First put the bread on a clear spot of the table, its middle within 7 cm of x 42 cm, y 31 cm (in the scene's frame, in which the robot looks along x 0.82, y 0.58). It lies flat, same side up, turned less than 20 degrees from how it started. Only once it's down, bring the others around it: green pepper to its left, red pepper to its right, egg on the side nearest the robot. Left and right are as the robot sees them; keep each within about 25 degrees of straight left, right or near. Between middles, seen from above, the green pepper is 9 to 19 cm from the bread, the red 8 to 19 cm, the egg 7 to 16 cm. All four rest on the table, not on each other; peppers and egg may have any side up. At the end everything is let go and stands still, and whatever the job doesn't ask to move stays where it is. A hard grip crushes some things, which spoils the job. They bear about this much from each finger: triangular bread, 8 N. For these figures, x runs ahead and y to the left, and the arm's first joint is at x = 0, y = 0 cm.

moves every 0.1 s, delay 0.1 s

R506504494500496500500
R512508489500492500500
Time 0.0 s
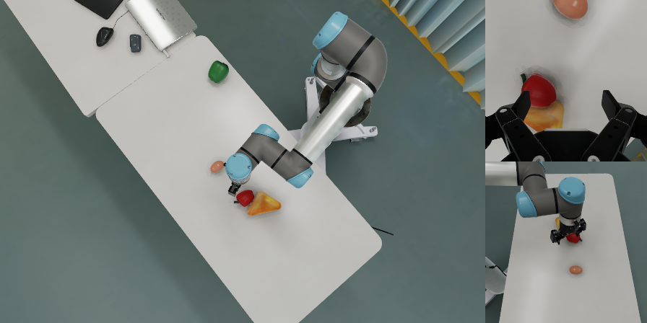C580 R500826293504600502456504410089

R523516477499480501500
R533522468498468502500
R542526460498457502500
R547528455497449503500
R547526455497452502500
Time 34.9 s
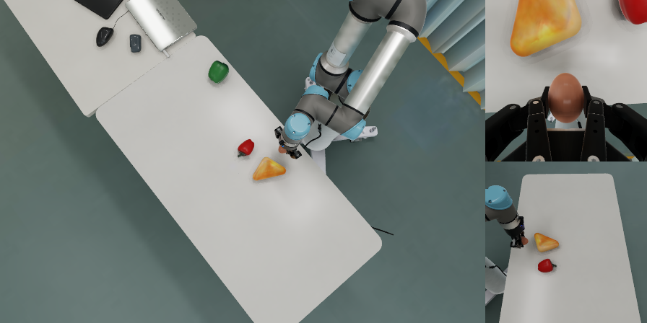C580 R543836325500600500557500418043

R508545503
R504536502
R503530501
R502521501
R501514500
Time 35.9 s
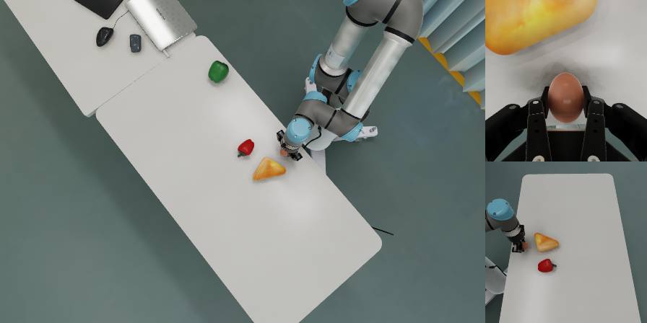C580 R547853326500600500557500418050

R500501500500500500506
R500501500
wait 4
R500489500
R500479500
R500462500
R499449501
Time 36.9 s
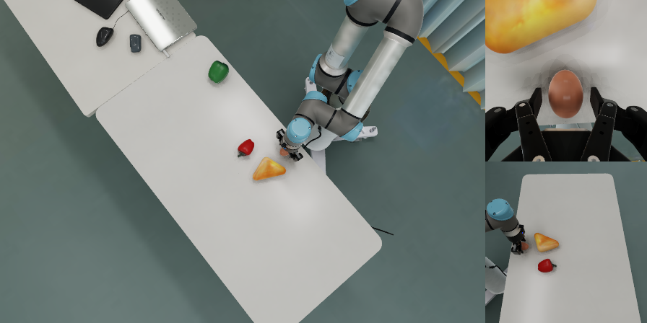C580 R547851326500600500557500418064

R492445509500498500525
R485445517500496500525
R472455534500494500525
R461465547500492500525
R448477563500490500516
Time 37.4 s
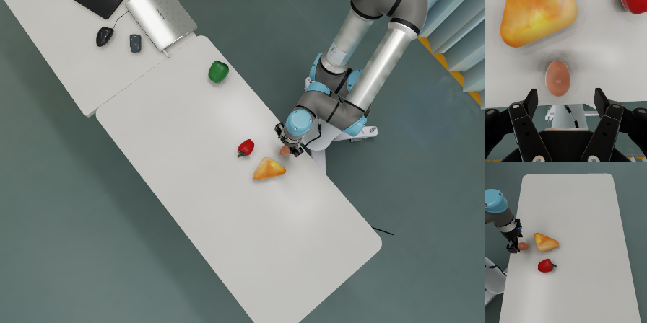C580 R544837330500600500559500420081

R439486574500488500500
R432493582500485500500
R428497587500484500500
R427499590500482500500
R426500591500482500500
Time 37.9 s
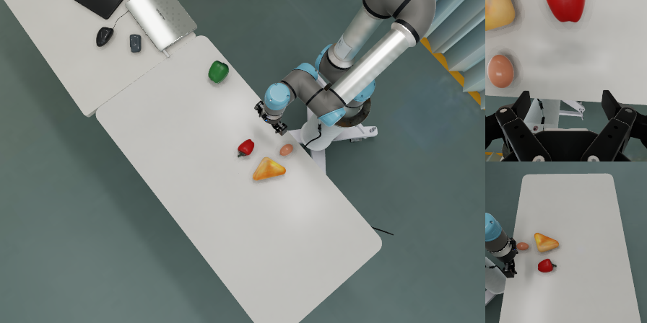C580 R527833348500600500568500427089

R425500592500481500500
R425500592500481500500
R425500592500482500500
R425501592499482500500
R428501589499484500500
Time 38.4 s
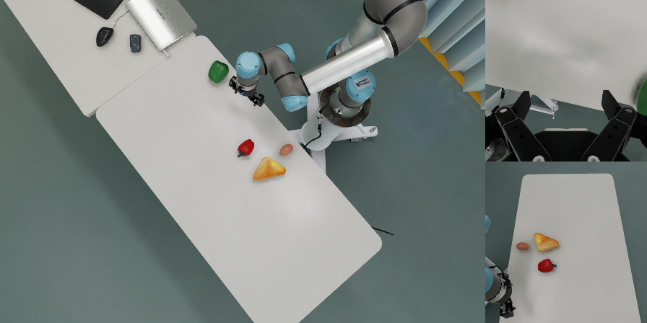C580 R503833377500600501582500443089

R430501586499486500500
R439501576500489500500
R446501567500491500500
R458501553500494500500
R468500541500496500500
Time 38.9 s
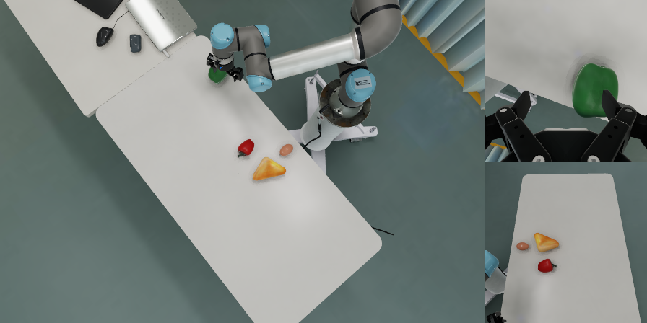C580 R482833401500600500589500455089

R479500527
R487500517
R493500510
R497499505
R499499503
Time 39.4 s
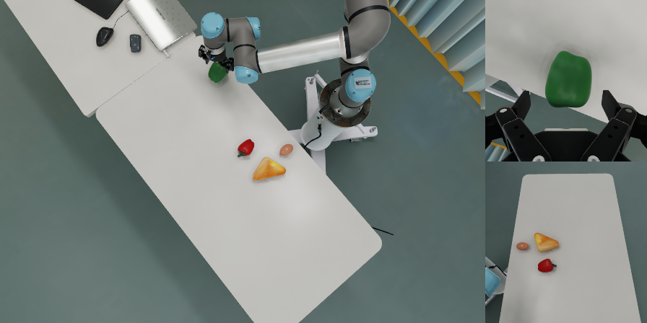C580 R476833409500600500591500457089

hold
hold
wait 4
R499510499
R499520499
R499529499
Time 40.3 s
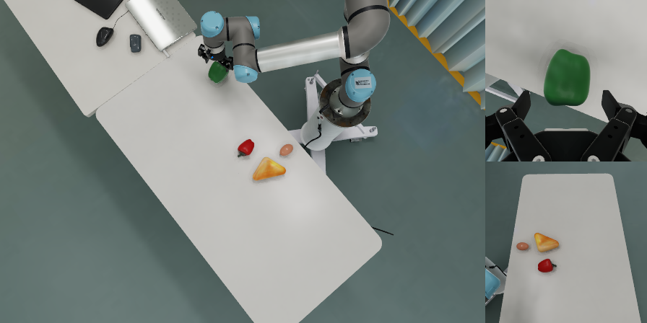C580 R476833410500600500590500457089

R500535499
R500537499
R500538499
R500536499
R500534499
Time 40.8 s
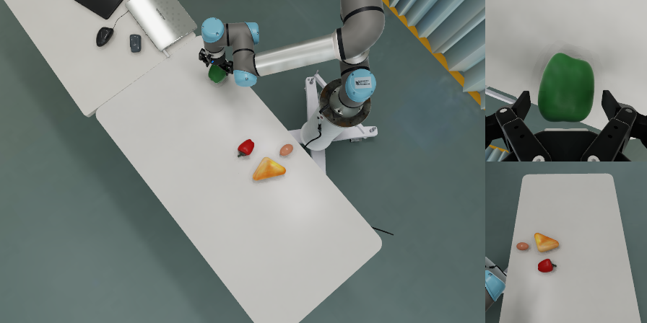C580 R475843410500600500590500457089

R501526499
R501518499
R501511499500500500460
R500506499500500500460
R500503499500500500460
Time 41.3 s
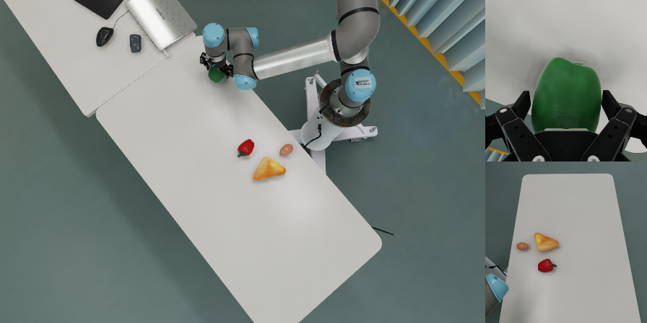C580 R476850410500600500590500457089

R500502499
R500501499500500500460
R501499499500499500460
R501499499500499500460
R501499499500499500460
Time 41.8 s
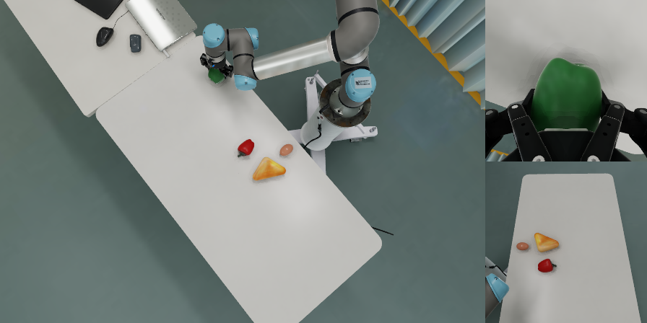C580 R475850410500600500590500457075

hold
hold
R501488499
R502477499
R504460495
R505445491
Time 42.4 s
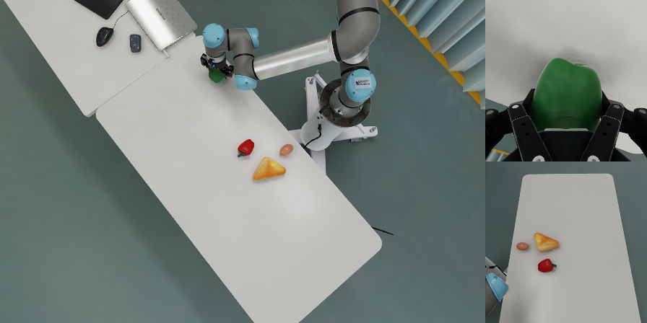C580 R476849410500600500591500458074

R511441481
R516442472
R524451458
R530460447
R539472433
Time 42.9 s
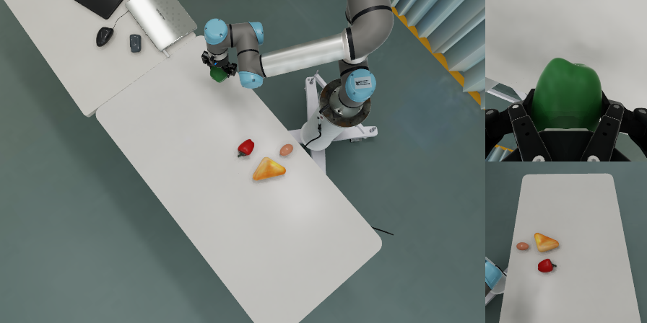C580 R479834403500600500591500458074

R546482422
R553489411
R558493403
R561496399
R563497396
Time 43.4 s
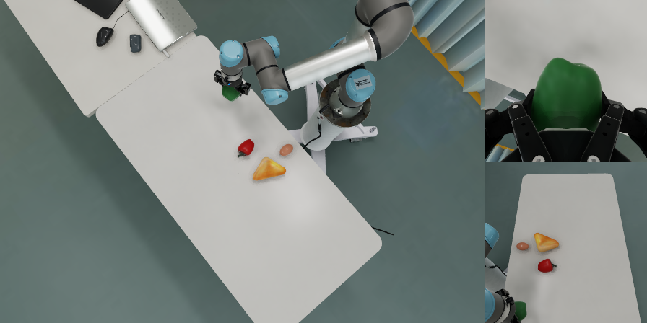C580 R493829379500600500591500458074

R563498395
R563498394
R564498394
R564498394
R564498394
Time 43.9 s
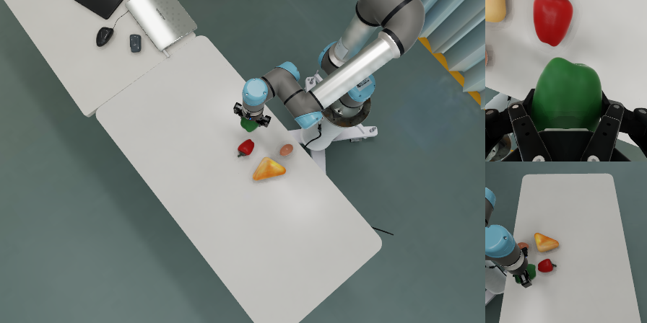C580 R512829347500600500591500458074

R564498394
R564498394
R564498394
R563497394
R563497394
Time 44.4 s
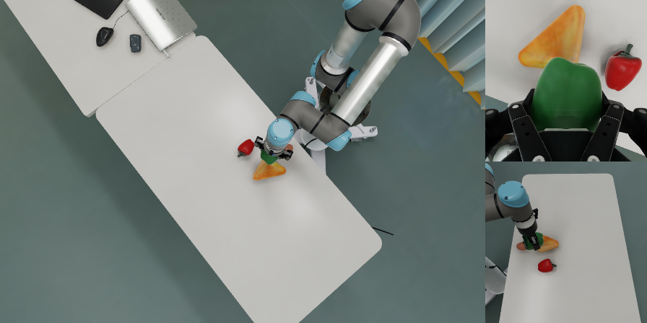C580 R531829315500600500591500458074

R558501402
R554506409
R544518426
R536530440
R524542459
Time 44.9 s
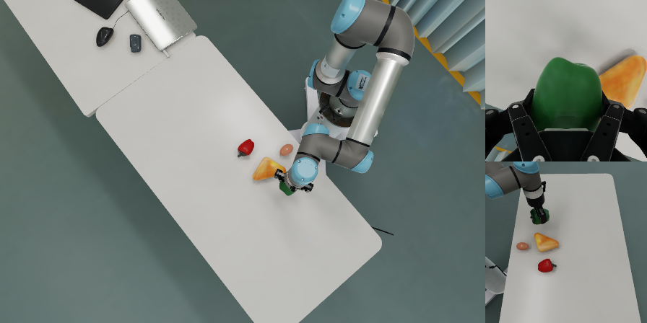C580 R547831286500600500591500458074

R515551474
R509549486
R504544494
R502535497
R501528499
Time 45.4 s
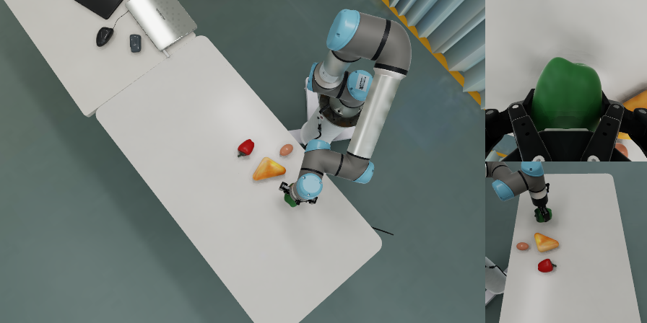C580 R552844278500600500591500458074

R500518500
R500511500
R500506500500500500516
R500503500500500500516
R500501500500500500516
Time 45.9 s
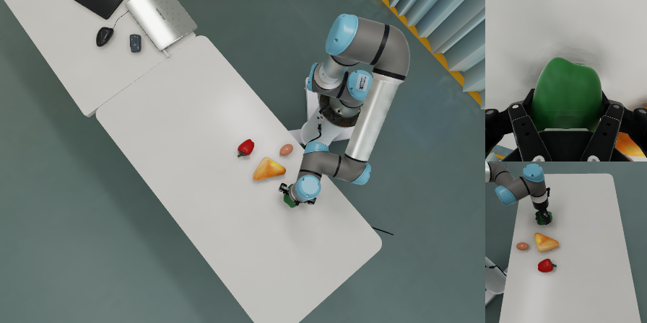C580 R553850278500600500591500458074

R500500500500500500516
R500499500500500500516
hold
hold
hold
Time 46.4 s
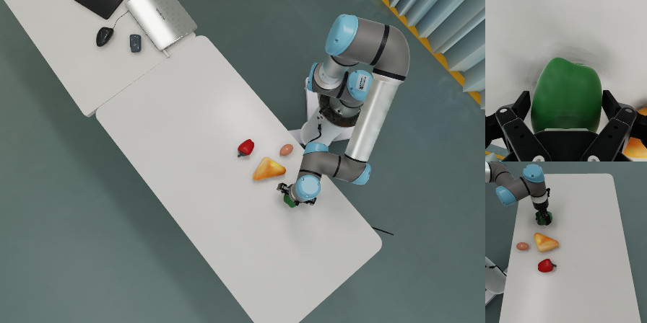C580 R553850278500600500591500458089

R500489500
R499480500
R499459499
R499442499
R501431498
R503426496
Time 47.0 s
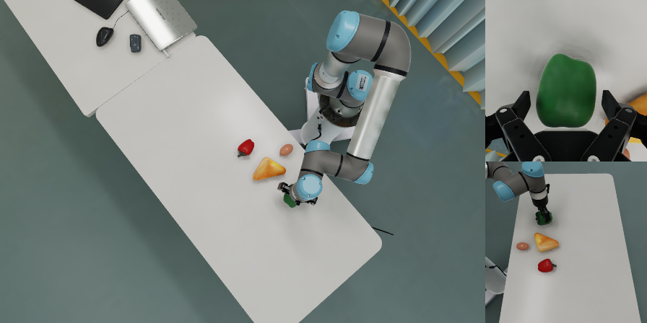C580 R552842278500600500591500458089

R510435487
R517445479
R519462476
R519475476
R514486482
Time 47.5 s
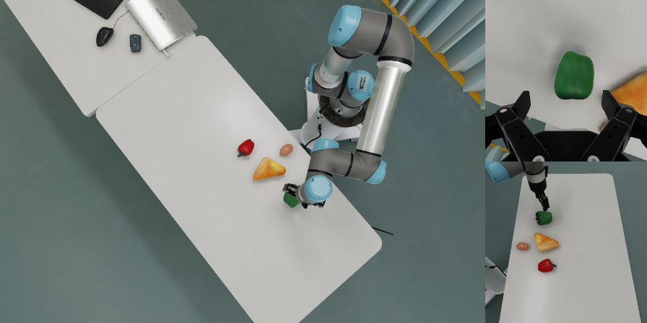C580 R556825274500600500591500458089

R509494488
R505497493
R502499496
hold
hold
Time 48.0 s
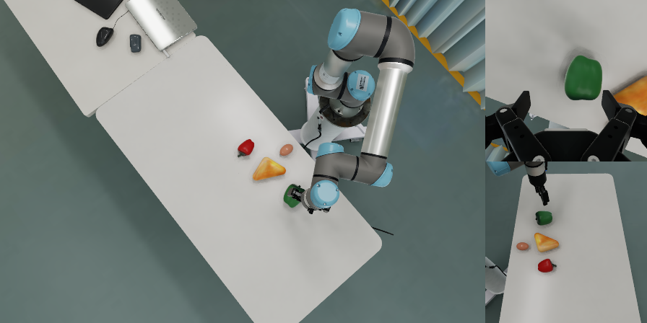C580 R559822270500600500591500458089

hold
hold
hold
hold
hold
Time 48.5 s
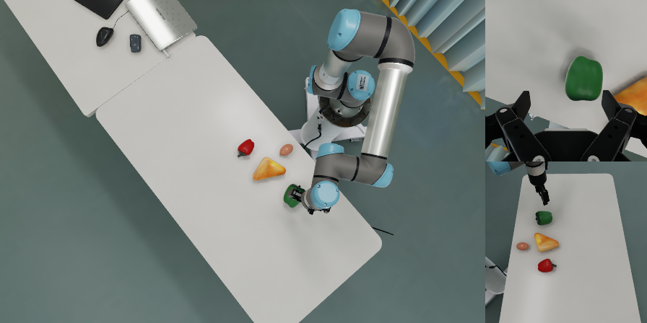C580 R559822270500600500591500458089

hold
hold
hold
hold
hold
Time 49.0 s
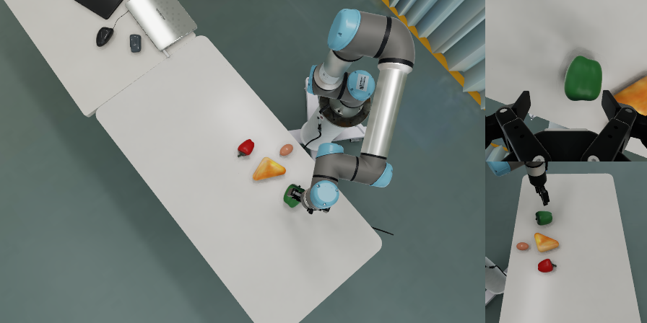C580 R558822270500600500591500458089

hold
hold
hold
hold
hold
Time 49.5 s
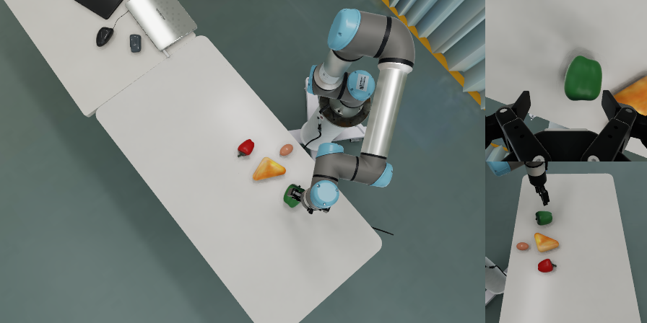C580 R558822270500600500591500458089

done
